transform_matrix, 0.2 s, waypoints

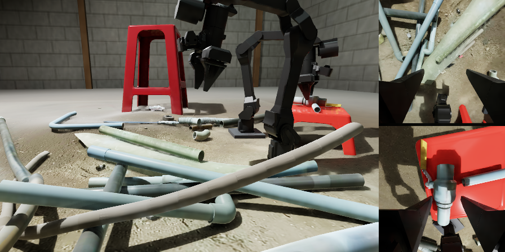R -212 -68 194, -9 8 -99, 62 78 0, 57. L 253 239 254, 21 4 -98, 18 -98 0, 85. Camera 310 861 284, -4 -98 -22, -100 4 0
right matrix: -0.778 0.621 -0.094 -0.212 0.615 0.784 0.080 -0.068 0.123 0.004 -0.992 0.194; gripper: 0.057
left matrix: 0.960 0.183 0.210 0.253 0.179 -0.983 0.035 0.239 0.213 0.004 -0.977 0.254; gripper: 0.085

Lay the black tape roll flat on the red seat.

right matrix: -0.705 0.699 -0.118 -0.193 0.690 0.715 0.113 -0.049 0.164 -0.002 -0.987 0.230; gripper: 0.058
left matrix: 0.961 0.182 0.210 0.252 0.179 -0.983 0.036 0.239 0.213 0.003 -0.977 0.253; gripper: 0.086
